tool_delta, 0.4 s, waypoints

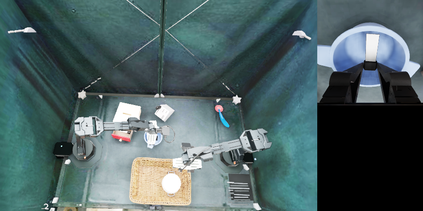R 176 1183 156, -1 97 -22, -100 0 4, 30. L 13 1275 379, 29 96 -2, 6 1 100, 24. Camera 1317, 2 90 43, 100 -2 0

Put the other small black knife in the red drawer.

R500500500500500500499 L537505422496494508476
